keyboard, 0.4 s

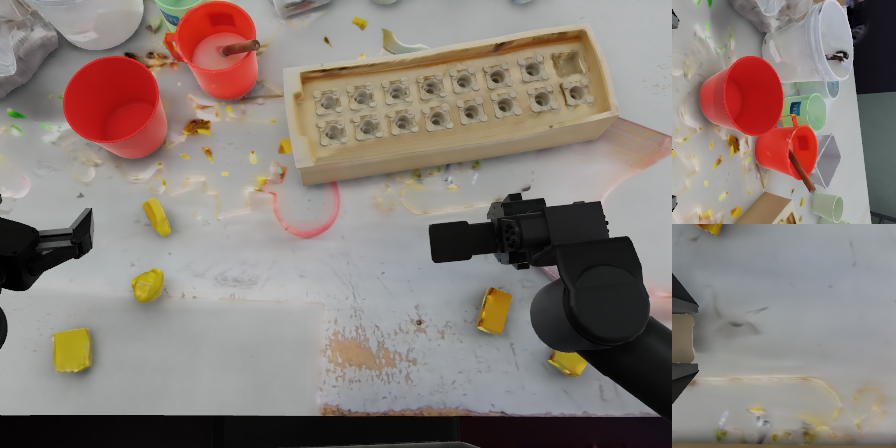R 230 808 207, -1 97 25, -11 -25 96, 38. L -339 650 209, 19 57 80, 97 4 -25, 107. Camera 857, -1 97 26, 100 1 0

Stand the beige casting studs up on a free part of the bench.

R> a11 r1 s3 i1 q8 l14 x6
